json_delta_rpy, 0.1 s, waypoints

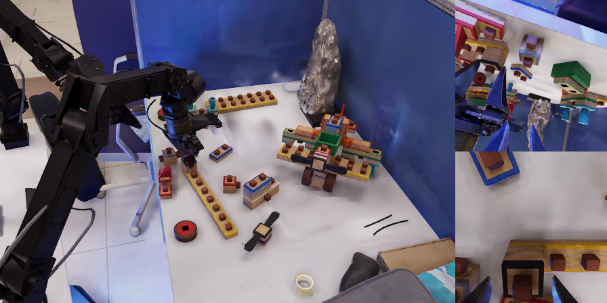R 398 -20 53, 13 1 -99, 7 -100 0, 50. L 301 68 132, 71 -20 -68, 3 97 -26, 20. Camera 161 -819 740, 31 71 -63, 92 -40 0

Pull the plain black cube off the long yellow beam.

{"right": {"position": {"x": 2.9, "y": -0.1, "z": -7.8}, "rotation": {"roll": -0.2, "pitch": 0.3, "yaw": -0.2}, "grip": 0.52}, "left": {"position": {"x": -0.2, "y": -0.3, "z": 0.1}, "rotation": {"roll": 0.2, "pitch": 0.1, "yaw": -0.4}, "grip": 0.23}}
